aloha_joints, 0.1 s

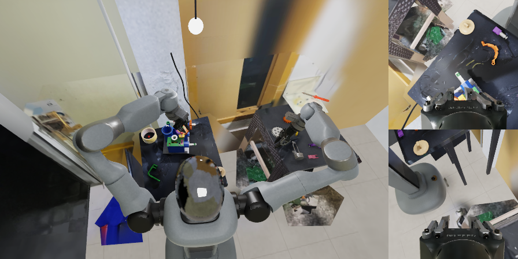R joints -99 -29 35 75 52 -2 -80, 377 -498 146, -9 36 -93, 93 -31 -21, 39. L joints 104 67 -72 -96 -58 0 61, 447 28 274, 5 -26 -96, -73 65 -21, 22. Camera -173 16 1247, 54 -3 -84, -8 -100 -2
[1.809, 1.167, -1.265, -1.673, -1.005, -0.003, 1.073, 0.21, -1.720, -0.501, 0.606, 1.317, 0.907, -0.035, -1.404, 0.38]

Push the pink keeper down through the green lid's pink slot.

[1.789, 1.187, -1.305, -1.681, -0.981, -0.057, 1.079, 0.21, -1.681, -0.527, 0.509, 1.302, 0.881, 0.051, -1.355, 0.38]
